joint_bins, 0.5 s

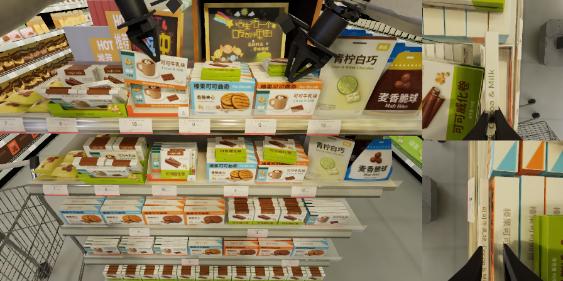R joints -110 -45 92 83 -32 -37 82, 664 -138 110, 12 42 -90, 99 1 14, 20. L joints 116 41 -97 -69 25 31 96, 692 195 145, 4 -31 -95, -100 -1 -4, 6. Torso joints -219. Base. Head 0 36. Camera 155 59 281, 81 0 -59, 0 -100 0

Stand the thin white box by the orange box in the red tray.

128 126 128 135 125 123 130 56 128 128 126 128 129 128 128 5 128 128 128 128 128 128
